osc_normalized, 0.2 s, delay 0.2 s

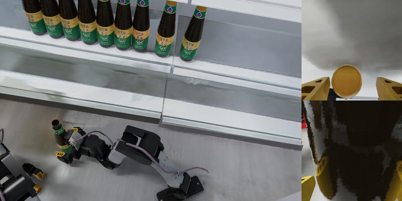R 374 157 76, 66 73 -20, 74 -67 1, 93. L 259 316 26, -41 -30 -86, 63 -78 -2, 54. Camera -130 81 1108, 46 -30 -84, -41 -91 10

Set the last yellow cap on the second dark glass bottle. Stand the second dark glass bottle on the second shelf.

[-0.008, 0.006, -0.010, -0.003, 0.003, 0.002, -0.13, 0.000, 0.000, 0.000, 0.000, 0.000, 0.000, 0.71]
